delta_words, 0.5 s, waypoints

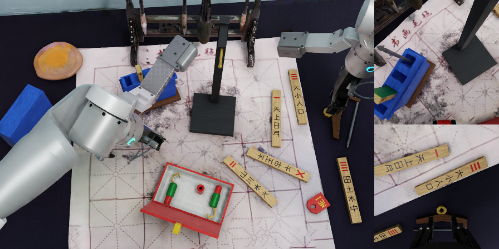R 295 762 395, 0 100 -1, 34 1 94, 28. L -70 751 320, 18 93 32, 82 4 -57, 23. Camera 808, 0 91 41, 100 0 0

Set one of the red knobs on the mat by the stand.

R right 0 tipaway 0 open 1 L right 18 down 13 away 4 ccw 6 tipright 1 close 23
